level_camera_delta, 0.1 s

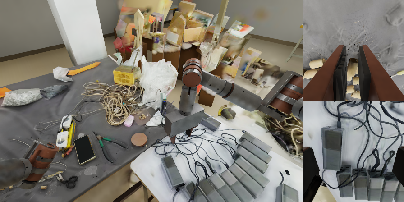R 118 513 371, 0 100 -1, 89 0 45, 72. L -697 649 219, 0 100 0, -38 0 93, 10. Base. Camera 691, -1 65 76, 100 1 0

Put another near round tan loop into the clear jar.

R500500500500500500500 L501499502500502500490 B500500500
